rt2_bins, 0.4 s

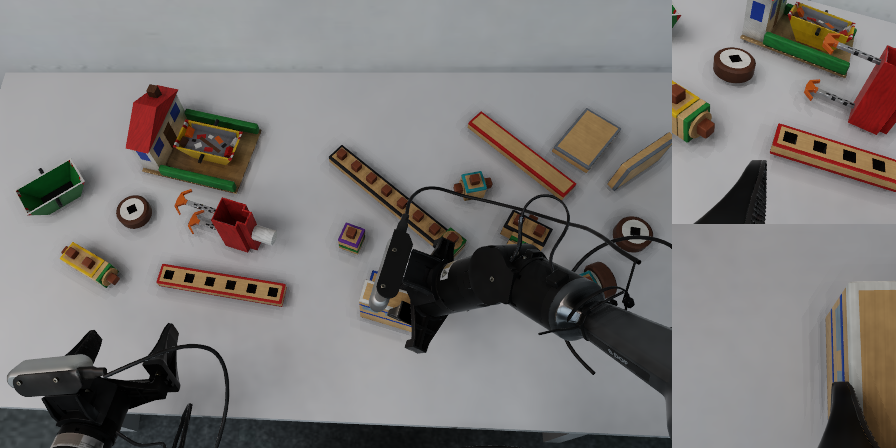R 239 -45 78, 13 46 -88, 96 -29 -1, 31. L 173 286 144, 92 -8 -39, 1 -97 23, 100. Camera 1 -6 849, 41 6 -91, 1 -100 -6

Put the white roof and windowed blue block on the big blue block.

0 128 128 127 128 128 128 255 128 128 128 128 128 128 0
